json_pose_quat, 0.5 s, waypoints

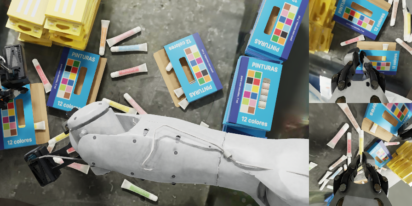R 321 177 50, 11 33 -94, 75 59 29, 5. L 395 313 32, 20 -54 -82, -94 -34 0, 0. Camera 234 4 1051, 16 2 -99, 13 -99 0
{"right": {"position": [0.321, 0.177, 0.050], "rotation": [0.022, -0.415, -0.892, -0.175], "gripper": 0.005}, "left": {"position": [0.395, 0.313, 0.032], "rotation": [0.173, 0.779, -0.549, 0.250], "gripper": 0.000}}

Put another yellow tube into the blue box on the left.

{"right": {"position": [0.325, 0.196, 0.044], "rotation": [-0.004, -0.514, -0.839, -0.179], "gripper": 0.003}, "left": {"position": [0.394, 0.313, 0.032]}}
